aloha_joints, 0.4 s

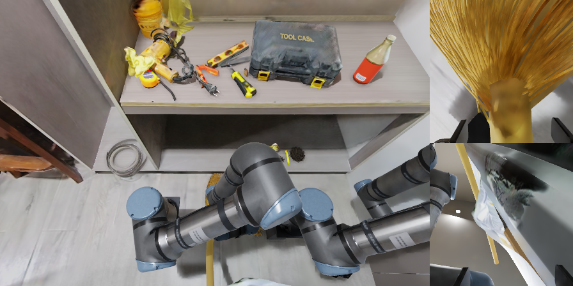R joints -164 -139 -132 -107 78 -18, -170 -362 -294, -46 84 29, -87 -35 -34, 88. L joints -163 -149 -138 -11 108 -28, 19 55 -595, 16 51 -84, -71 -53 -46, 88. Camera -193 35 622, 50 1 -87, 1 -100 -1
[-2.838, -2.605, -2.407, -0.185, 1.884, -0.496, 1.00, -2.859, -2.420, -2.309, -1.862, 1.369, -0.305, 1.00]

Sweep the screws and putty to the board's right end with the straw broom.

[-2.835, -2.620, -2.408, -0.168, 1.889, -0.493, 1.00, -2.859, -2.420, -2.309, -1.862, 1.369, -0.305, 1.00]
